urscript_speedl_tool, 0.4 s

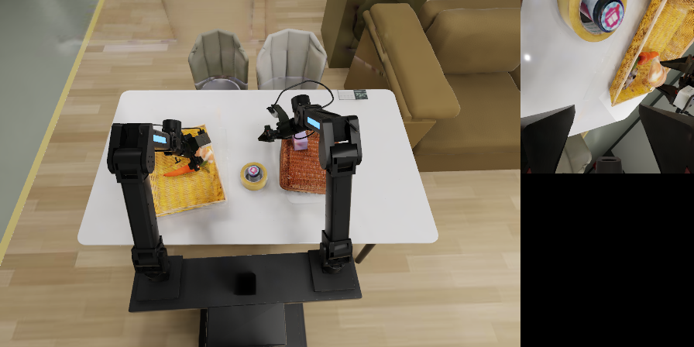R 25 856 607, -71 69 14, -65 -56 -51, 69. L -245 937 584, 33 87 37, -43 -21 88, 63. Camera 1052, 0 88 47, 100 0 0

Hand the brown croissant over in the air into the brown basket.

speedl(in_tool([-0.010, 0.092, 0.036, -0.42, -0.01, -0.08]), a=5) # right
rq_move(71) # right
speedl(in_tool([-0.133, -0.057, 0.005, -0.18, -0.48, 0.23]), a=5) # left
rq_move(194) # left
